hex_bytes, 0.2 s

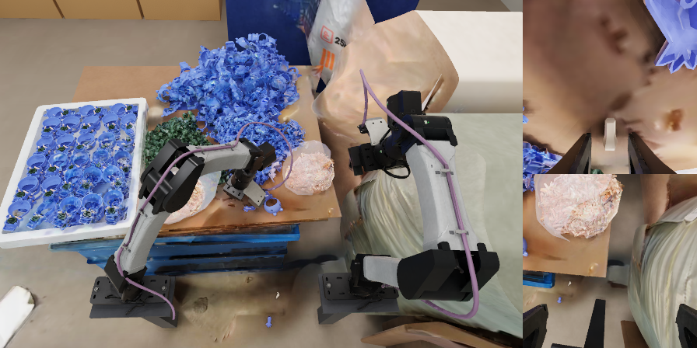R 291 620 448, -5 93 37, 98 -2 19, 85. L -67 872 502, -25 96 11, -45 -1 -89, 24. Camera 1335, 2 83 55, 100 -3 0

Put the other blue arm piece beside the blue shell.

7596F18BD83578A6E221D8058097CE8107FE7FAB7F
